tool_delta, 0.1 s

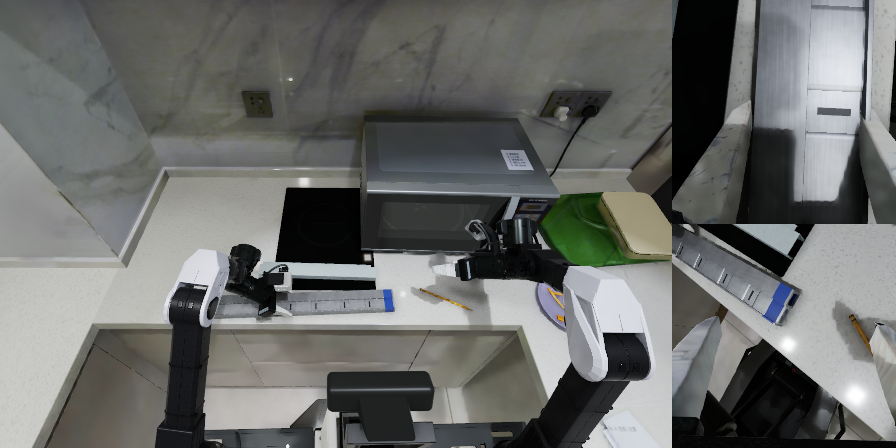R 275 706 452, -66 63 41, 74 46 48, 93. L -134 872 434, 67 74 3, 4 0 -100, 60. Camera 885, 0 77 64, 100 0 0

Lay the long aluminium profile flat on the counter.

R503497503502501501501 L504500496499500499459
